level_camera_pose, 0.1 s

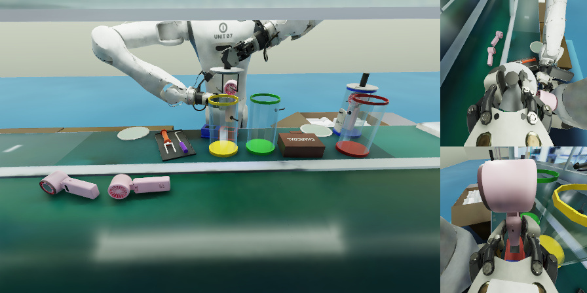R 34 268 860, 97 9 -21, -21 2 -98, 30. L 17 81 742, -90 42 -14, -15 0 99, 24. Camera 441, 0 50 87, 100 1 0
R509567465597509479479502402030 L504520435410542486485500599024

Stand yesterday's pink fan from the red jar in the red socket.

R507572466596510474474501403000 L501524436411542486484499599000
